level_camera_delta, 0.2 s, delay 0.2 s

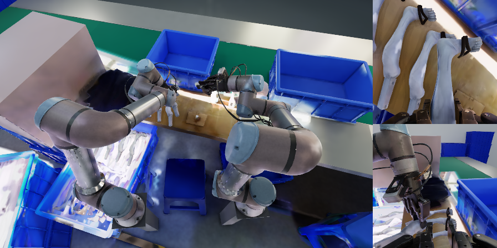R 66 771 735, -81 44 39, 42 -3 91, 24. L -105 918 755, 32 94 10, 89 -33 30, 36. Camera 1066, -1 85 53, 100 1 0

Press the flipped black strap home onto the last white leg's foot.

R500500500500500500501 L522528498514510508484
